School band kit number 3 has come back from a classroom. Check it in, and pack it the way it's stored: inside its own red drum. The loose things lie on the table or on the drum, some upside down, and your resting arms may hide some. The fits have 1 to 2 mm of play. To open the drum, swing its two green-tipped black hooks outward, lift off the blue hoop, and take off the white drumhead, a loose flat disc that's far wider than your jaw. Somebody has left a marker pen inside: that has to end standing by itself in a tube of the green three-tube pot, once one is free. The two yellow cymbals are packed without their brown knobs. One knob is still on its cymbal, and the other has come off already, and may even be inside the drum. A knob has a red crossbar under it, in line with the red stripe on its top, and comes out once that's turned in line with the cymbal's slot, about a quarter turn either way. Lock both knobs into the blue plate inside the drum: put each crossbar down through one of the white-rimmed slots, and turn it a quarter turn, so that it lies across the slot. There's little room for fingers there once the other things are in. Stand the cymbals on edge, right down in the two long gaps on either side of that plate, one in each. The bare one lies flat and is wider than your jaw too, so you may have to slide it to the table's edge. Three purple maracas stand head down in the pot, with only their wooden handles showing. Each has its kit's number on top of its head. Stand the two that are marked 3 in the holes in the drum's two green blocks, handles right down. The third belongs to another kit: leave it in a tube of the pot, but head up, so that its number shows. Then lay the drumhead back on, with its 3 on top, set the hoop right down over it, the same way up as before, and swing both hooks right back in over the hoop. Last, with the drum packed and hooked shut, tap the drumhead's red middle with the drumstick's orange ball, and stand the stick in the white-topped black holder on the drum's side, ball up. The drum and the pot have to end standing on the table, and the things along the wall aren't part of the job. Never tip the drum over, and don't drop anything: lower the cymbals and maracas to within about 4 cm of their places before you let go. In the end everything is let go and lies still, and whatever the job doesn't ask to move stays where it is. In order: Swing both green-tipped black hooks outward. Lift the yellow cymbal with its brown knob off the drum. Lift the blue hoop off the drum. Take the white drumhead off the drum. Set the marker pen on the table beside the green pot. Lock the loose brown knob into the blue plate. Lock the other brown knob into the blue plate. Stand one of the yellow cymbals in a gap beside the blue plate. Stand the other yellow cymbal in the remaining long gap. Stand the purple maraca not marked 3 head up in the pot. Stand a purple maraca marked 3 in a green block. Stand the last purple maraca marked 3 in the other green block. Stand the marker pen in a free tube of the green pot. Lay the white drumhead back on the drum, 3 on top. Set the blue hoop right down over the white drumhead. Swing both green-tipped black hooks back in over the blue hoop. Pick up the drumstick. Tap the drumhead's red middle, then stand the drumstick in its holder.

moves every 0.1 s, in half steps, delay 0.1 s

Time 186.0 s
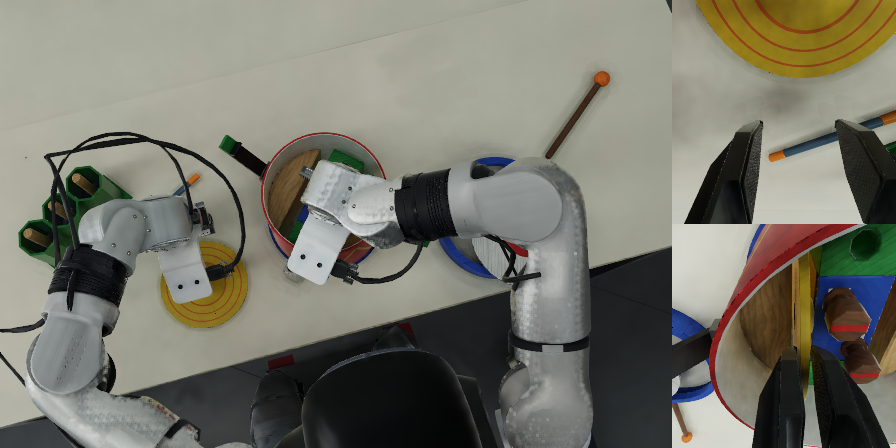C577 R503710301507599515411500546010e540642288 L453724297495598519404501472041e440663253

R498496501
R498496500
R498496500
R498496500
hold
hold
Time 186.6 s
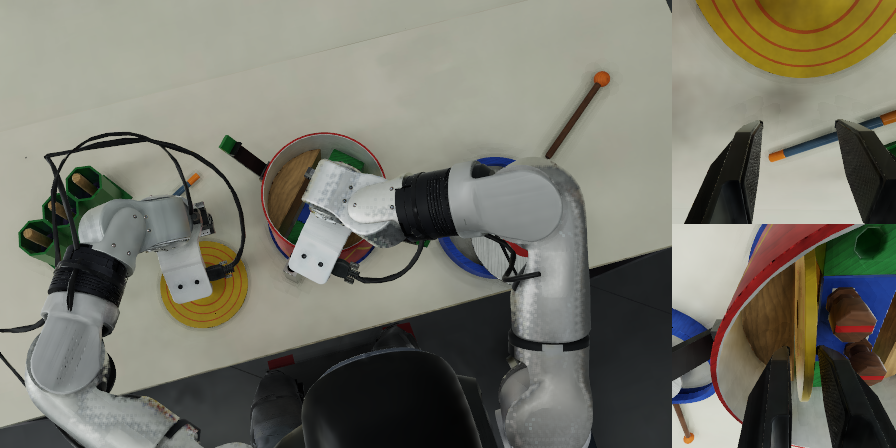C577 R503710301508599515411500546014e540642288 L453724297495598519404501472041e440663253

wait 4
R500484498 L500512498
R499468496 L501522496
R501456494497502503500 L503532497
R506452493493500504500 L507534498
R522458503487502511500 L505530497
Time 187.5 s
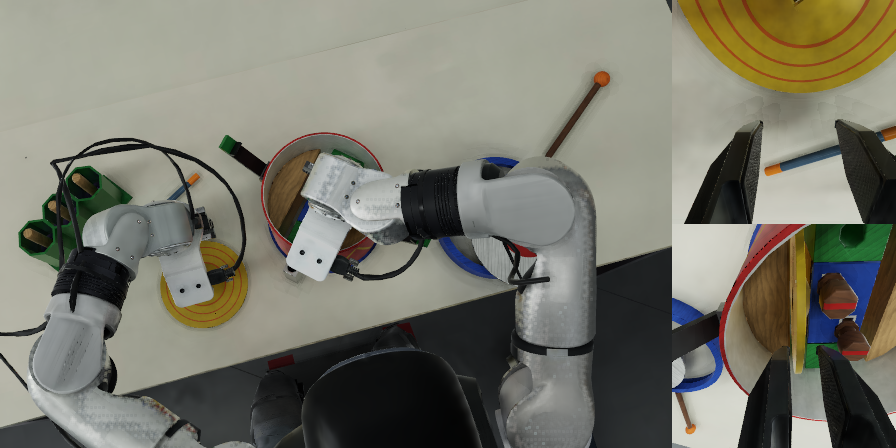C577 R503704302506599515412498547014e543639286 L452728296495598518404500472041e440665253

R530466513481504518500 L505524495
R547480526477508525500 L506514493
R557494528475508529500 L509508490
R567506528479508528500 L508502483
R566512526483508527500 L508502477
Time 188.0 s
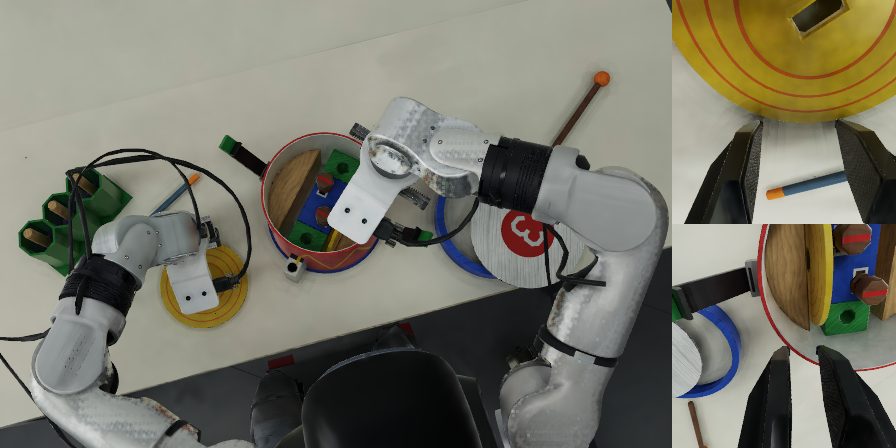C577 R513698307490600502417491554014e558640285 L453732294495598519404501472041e440667252

R553512521489506520500 L509502478
R554518517496506518500 L515500473
R560526516501506515500 L517500465
R568530516503508515500 L517500463
R565534512508506510500 L522500460
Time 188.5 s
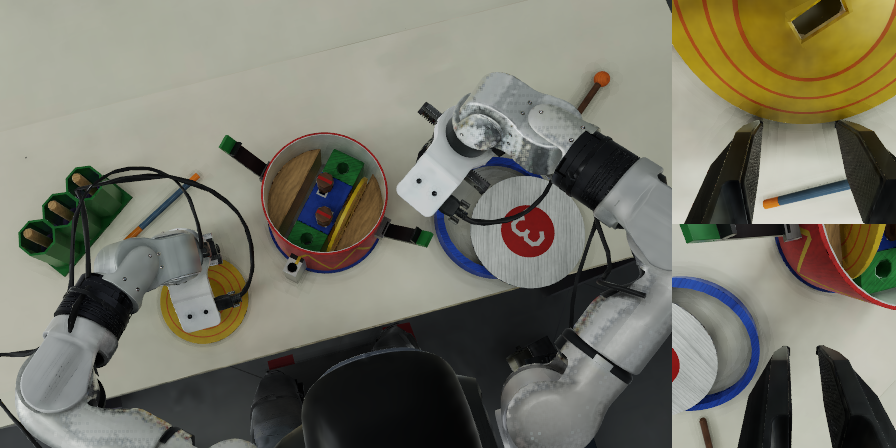C577 R527701312475597498424481562014e572646280 L454732288494598519404499472041e437666247

R560532508513506507500 L522500460
R554530505515506506500e539520468 L520500461
R533524498509502504500e526516477 L516500475
R525512498514500503500 L516500475
R519502498516500502500 L514500475
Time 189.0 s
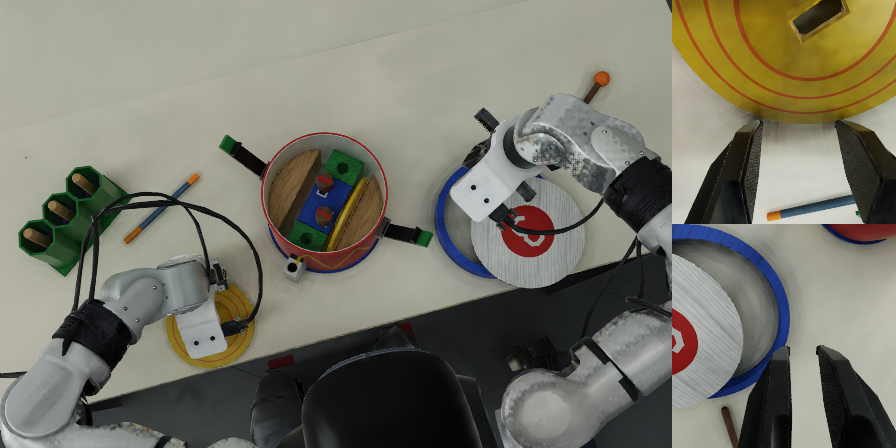C577 R540707314470595508429472565014e580649274 L456732281494598519404500472041e435666242

R526506496516502500500 L513500472
R518510494513500499500 L512500476
R516512494509500498500 L511500482
R514508493509502498500 L510500484
R514504493511502498500 L508500483
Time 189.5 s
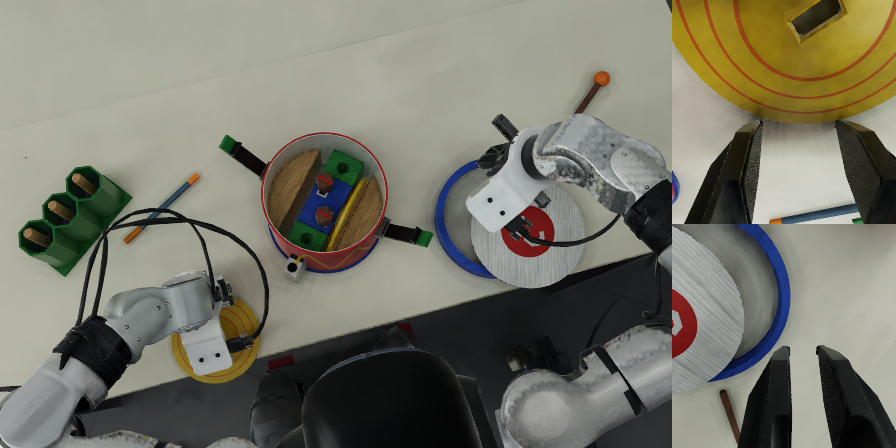C577 R544706314469593520430463561014e584649268 L458732276495598519404501472041e434665239

R512502493511502498500 L509500481
R510502494511500498500 L509502481
R503504495 L507502487
R499506494 L504502493
R497506495 L503502497
